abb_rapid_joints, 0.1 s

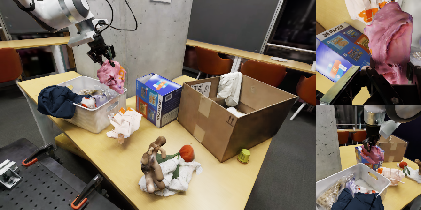R joints 7 35 18 -85 -38 124 24, 723 199 334, 28 -26 -92, -24 91 -33, 49. Camera 172 -432 606, 74 44 -51, 54 -84 7
MoveAbsJ [6.7,35.3,18.1,-85.5,-37.9,123.6,24.2], vmax, fine, tool0;
g_MoveTo 48.8;

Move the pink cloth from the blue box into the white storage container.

MoveAbsJ [2.9,41.8,22.3,-76.9,-25.8,120.9,21.6], vmax, fine, tool0;
g_MoveTo 8.9;
